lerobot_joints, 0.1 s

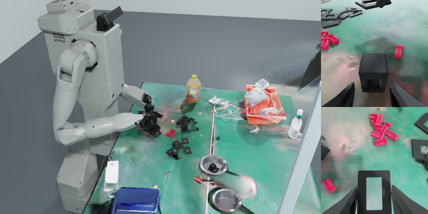R joints 11 -17 24 117 37 -48 62, 381 -16 76, 24 51 -82, 90 -44 -1, 43. L joints -35 6 6 -107 -10 -7 58, 307 117 14, 47 -81 -35, -86 -51 0, 45. Camera 905 -1469 1324, -27 78 -56, 95 32 0
{"right_j1.pos": 11.4, "right_j2.pos": -17.2, "right_j3.pos": 23.8, "right_j4.pos": 117.1, "right_j5.pos": 36.9, "right_j6.pos": -48.3, "right_j7.pos": 61.7, "right_grip.pos": 48, "left_j1.pos": -35.4, "left_j2.pos": 5.5, "left_j3.pos": 5.6, "left_j4.pos": -107.1, "left_j5.pos": -10.0, "left_j6.pos": -7.4, "left_j7.pos": 58.2, "left_grip.pos": 49}

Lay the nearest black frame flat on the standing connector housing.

{"right_j1.pos": 11.9, "right_j2.pos": -21.0, "right_j3.pos": 29.2, "right_j4.pos": 121.3, "right_j5.pos": 37.8, "right_j6.pos": -46.1, "right_j7.pos": 65.6, "right_grip.pos": 36, "left_j1.pos": -35.4, "left_j2.pos": 5.7, "left_j3.pos": 5.3, "left_j4.pos": -107.5, "left_j5.pos": -10.8, "left_j6.pos": -6.9, "left_j7.pos": 57.8, "left_grip.pos": 51}
